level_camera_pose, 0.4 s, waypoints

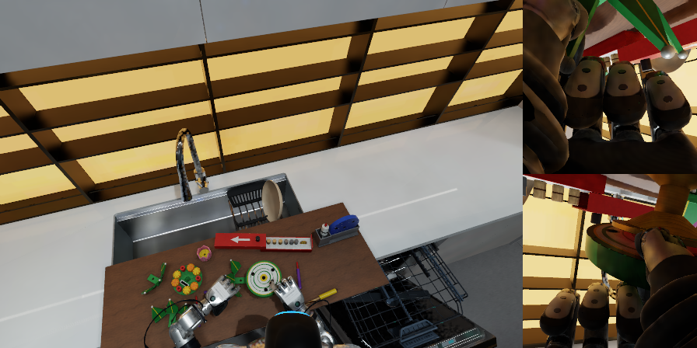R 38 958 286, -59 56 59, 42 83 -37, 23, tips 14 -91 142, 10 -124 142, 12 -90 92, 28 -90 92, 44 -95 87. L -107 978 272, 25 89 37, 71 -43 56, 4, tips -4 105 129, -7 119 129, 0 97 84, 14 99 85, 28 102 82. Camera 1038, -1 78 63, 100 1 0
R510740321441556559542583463023t500500500i500500500m500500500r500500500l500500500 L473744318525589537571457556004t500500500i500500500m500500500r500500500l500500500

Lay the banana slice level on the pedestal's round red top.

R510741321442557558543582462029 L473744318525589537570457556000
